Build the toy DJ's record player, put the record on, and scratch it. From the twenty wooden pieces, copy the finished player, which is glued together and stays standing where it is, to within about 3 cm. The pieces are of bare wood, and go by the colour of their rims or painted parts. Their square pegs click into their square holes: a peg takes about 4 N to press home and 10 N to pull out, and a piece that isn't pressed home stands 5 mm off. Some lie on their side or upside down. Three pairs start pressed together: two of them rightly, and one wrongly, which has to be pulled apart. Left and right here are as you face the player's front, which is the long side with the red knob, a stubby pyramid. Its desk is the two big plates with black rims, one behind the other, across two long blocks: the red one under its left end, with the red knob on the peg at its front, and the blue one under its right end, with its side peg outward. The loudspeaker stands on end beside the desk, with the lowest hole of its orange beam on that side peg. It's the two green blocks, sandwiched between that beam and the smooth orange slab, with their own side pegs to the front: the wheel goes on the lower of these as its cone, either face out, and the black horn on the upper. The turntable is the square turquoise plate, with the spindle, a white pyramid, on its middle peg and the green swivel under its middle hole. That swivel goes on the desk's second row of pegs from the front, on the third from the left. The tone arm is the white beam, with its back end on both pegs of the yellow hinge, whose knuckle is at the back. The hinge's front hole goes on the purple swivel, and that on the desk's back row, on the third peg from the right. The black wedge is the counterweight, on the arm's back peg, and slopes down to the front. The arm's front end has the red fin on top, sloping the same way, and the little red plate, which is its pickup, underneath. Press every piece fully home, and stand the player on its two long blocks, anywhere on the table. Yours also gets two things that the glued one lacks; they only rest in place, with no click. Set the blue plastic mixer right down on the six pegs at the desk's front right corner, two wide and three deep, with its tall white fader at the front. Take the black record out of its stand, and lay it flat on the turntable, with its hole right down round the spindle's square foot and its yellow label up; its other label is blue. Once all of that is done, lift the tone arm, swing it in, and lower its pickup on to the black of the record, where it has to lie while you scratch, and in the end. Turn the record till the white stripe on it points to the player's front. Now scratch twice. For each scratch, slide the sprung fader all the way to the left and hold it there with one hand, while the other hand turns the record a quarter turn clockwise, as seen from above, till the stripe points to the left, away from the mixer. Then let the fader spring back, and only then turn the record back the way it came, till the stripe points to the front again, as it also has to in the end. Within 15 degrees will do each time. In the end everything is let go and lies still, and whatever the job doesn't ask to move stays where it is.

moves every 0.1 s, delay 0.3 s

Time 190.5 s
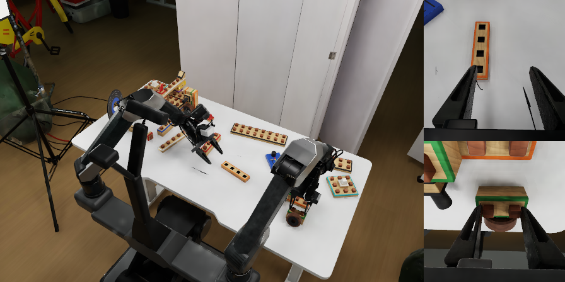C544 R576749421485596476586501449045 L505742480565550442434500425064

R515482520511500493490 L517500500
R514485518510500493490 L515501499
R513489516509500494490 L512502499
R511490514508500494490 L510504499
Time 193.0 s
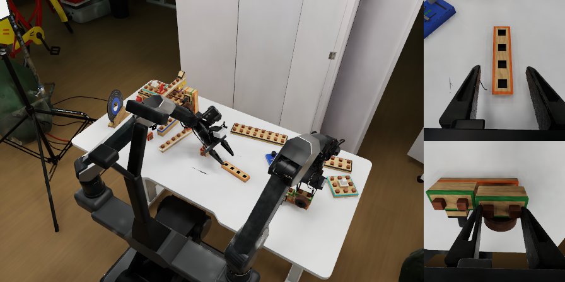C544 R585743437500600500586500448045 L516747482565550442434500425058

R499501500
R497503501500499500490
R497504501
R497504501
R498503501
R499503500
R499503500
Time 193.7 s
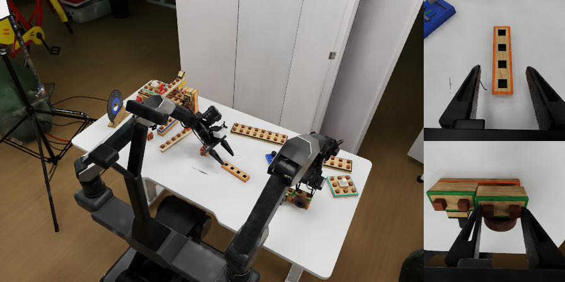C544 R584744437500600500586500449045 L516747482565550442434500425058

R499503500
R499502500
hold
hold
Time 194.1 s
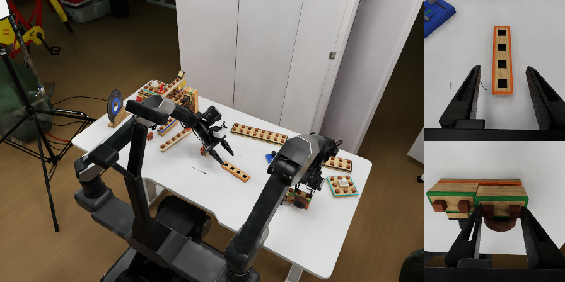C544 R584744437500600501586500449045 L516747482565550442434500425058

hold
R499504499499500501490
R499508498
R499511498498500501490
R499510498
R497512497497500503490
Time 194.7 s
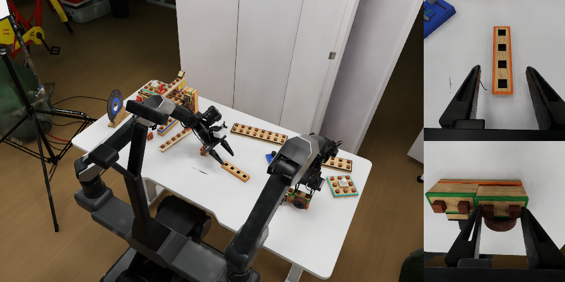C544 R583745437500600501586500449045 L516747482565550442434500425058

R496515496496499504490
R496514496496499504490
R495516495496500504490
R494517494495500505490
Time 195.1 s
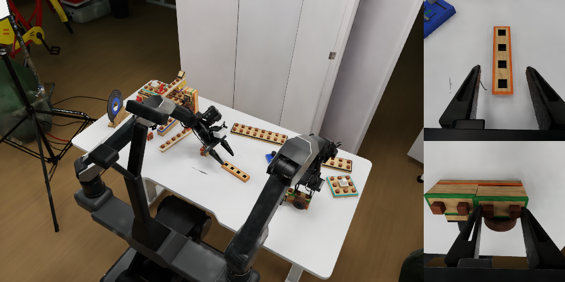C544 R583746437500600501586500449045 L516747482565550442434500425058

R494516493495500505490
R493518492494500505490
R492521491493499506490
R491522491493499507490
